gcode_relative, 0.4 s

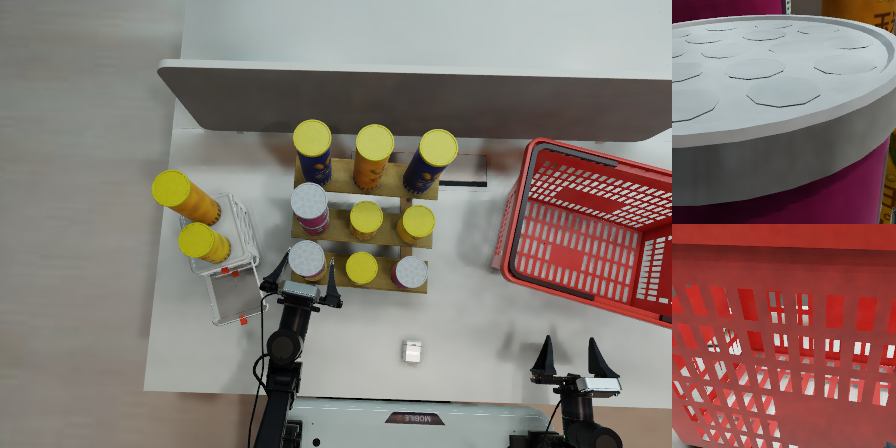R 248 -302 172, 100 0 -4, 0 -100 -4, 88. L 400 255 224, 98 -19 -5, -19 -98 0, 88. Camera 315 193 1079, 19 1 -98, 4 -100 -1

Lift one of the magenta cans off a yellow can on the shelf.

T1 G91 G1 X-1.2 Y13.2 Z10.6 A-2.4 B5.1 C4.3 S87.8
T2 G91 G1 X0.0 Y0.0 Z0.0 A0.0 B0.0 C0.0 S25.5
